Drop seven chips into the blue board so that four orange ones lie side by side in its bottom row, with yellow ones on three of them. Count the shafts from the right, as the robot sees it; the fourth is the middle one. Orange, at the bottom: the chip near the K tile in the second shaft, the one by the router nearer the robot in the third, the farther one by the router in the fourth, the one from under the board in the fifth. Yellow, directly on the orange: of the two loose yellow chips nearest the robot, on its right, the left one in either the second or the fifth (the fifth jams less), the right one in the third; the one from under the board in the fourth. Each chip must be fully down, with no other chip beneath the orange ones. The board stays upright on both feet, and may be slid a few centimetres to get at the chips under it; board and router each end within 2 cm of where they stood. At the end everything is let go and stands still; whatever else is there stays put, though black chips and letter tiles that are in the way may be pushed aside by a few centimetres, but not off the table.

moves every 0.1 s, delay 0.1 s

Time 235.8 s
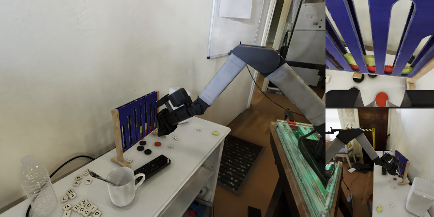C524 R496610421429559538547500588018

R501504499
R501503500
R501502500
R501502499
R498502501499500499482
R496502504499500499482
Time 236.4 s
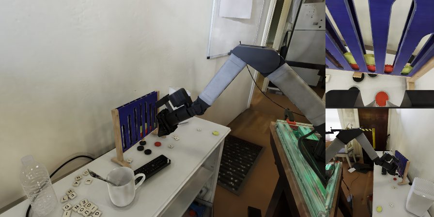C524 R496610421429559538547500588011

R492502506
R486499509
R486500510
R488503509
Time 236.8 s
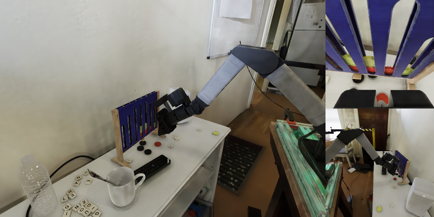C524 R495610422429560538547500588000

R492508507
R495512506
R496515505
R496515505
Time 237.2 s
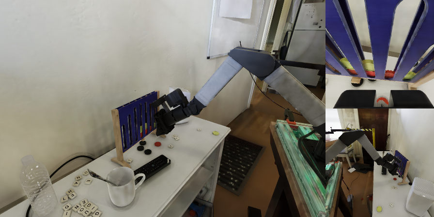C524 R493612423429560537547500588000

R495514506
R494513506
R493513507
R493513507
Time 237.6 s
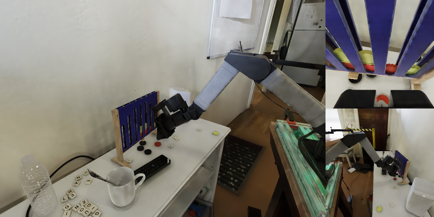C524 R494617423430561537547500588000

R494509507
R495507506
R495506506
R495505506
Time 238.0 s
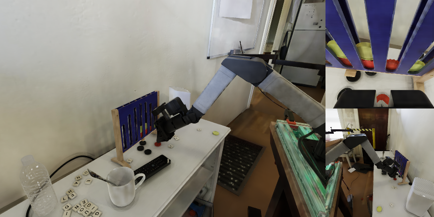C524 R494621423430561537547500588000

R496507506
R496508505
R496506506
R497506505
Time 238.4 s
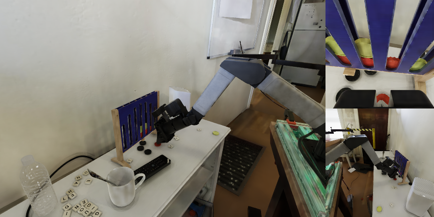C524 R494622423430561537547500588000

R499507504
R500507504
R500507503
R500507503
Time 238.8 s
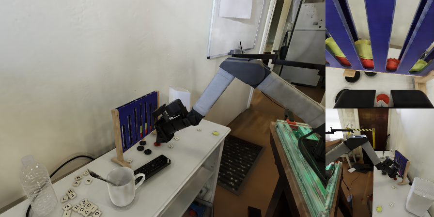C524 R493622423429560538547500588000

R500507503
R500507503
R500507503
R501507503
R502507503
R503507501
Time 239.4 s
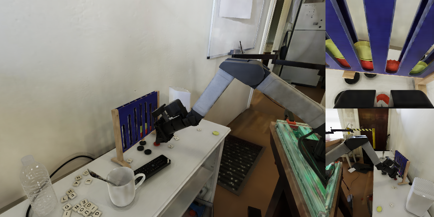C524 R493622423429559538547500588000

R503506501
R504506500
R504506499
R504506499
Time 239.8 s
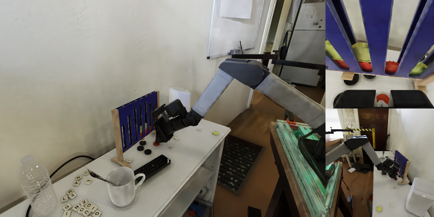C524 R492623424428559538547500588000

R504506499
R506507496499501497500
R508509494498501496500
R511508483497502493500
R513508473495502490500
R518508463493503486500
R521508454491503484500
R524508450490502483500
R527508449489502483500
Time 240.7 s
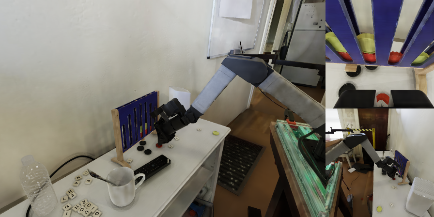C524 R496623419438568538551499586000

R532508452489501483500
R536509456488501483500
R540508461488501483500
R543508466488501483500
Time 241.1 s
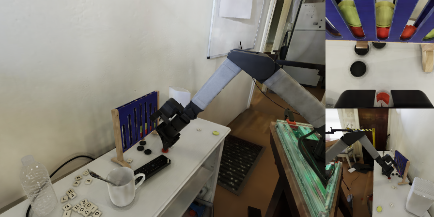C524 R504623410451581532553499585000

R542508472488501483500
R541508476488501483500
R534508479489501485500
R528508482490501488500
